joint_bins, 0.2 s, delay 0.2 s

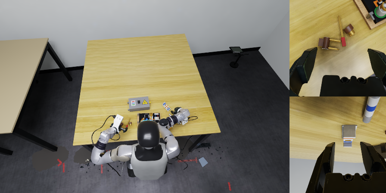R joints -86 2 -100 8 61 10 -92, 364 -219 57, 55 32 -77, -54 84 -4, 38. L joints -2 64 32 -42 -84 77 2, 230 189 96, 56 -32 -76, -49 -87 0, 82. Camera -199 20 1181, 53 -1 -85, -3 -100 -1

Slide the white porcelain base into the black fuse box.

123 126 120 129 121 133 130 117 128 128 128 128 128 127 128 255
